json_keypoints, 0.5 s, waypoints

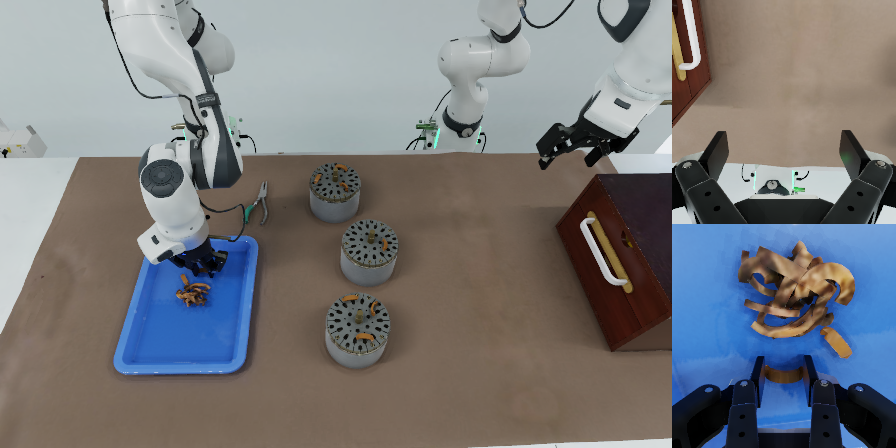R 540 -340 17, -4 -3 -100, -15 -99 4, 34. L 518 393 330, -14 0 -99, 4 -100 0, 88. Camera 1037 -77 865, -59 5 -80, 5 100 3
{"right": {"points": [545.3, -336.2, 137.0, 544.5, -313.3, 16.1, 536.4, -366.9, 18.2]}, "left": {"points": [535.0, 393.5, 448.9, 519.8, 339.6, 330.0, 515.5, 447.1, 330.4]}}

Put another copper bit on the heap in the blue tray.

{"right": {"points": [550.4, -339.0, 141.7, 551.5, -329.4, 21.7, 548.3, -349.1, 21.8]}}
